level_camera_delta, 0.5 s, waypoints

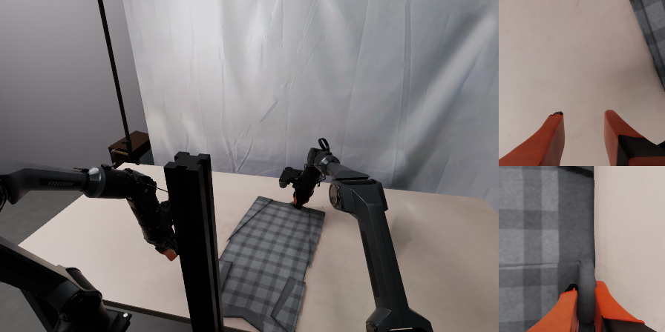R 173 595 786, -17 96 24, 37 -16 91, 12. L -209 532 501, 13 98 14, 75 0 -66, 32. Camera 620, 0 49 87, 100 0 0

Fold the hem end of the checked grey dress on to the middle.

R473376433527501489488 L500500500500500500499
